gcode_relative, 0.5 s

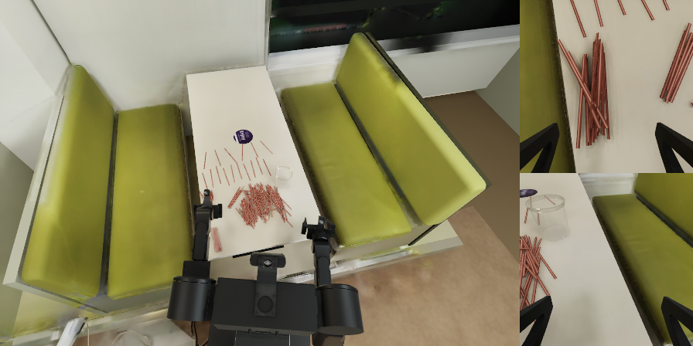R 444 -223 113, 93 2 -37, 3 -100 2, 99. L 486 292 73, 62 5 -78, 9 -100 0, 86. Camera -132 14 1319, 56 3 -83, 8 -100 1

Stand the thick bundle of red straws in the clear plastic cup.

T2 G91 G1 X8.1 Y11.9 Z-9.0 A-0.5 B4.7 C1.0 S85.1
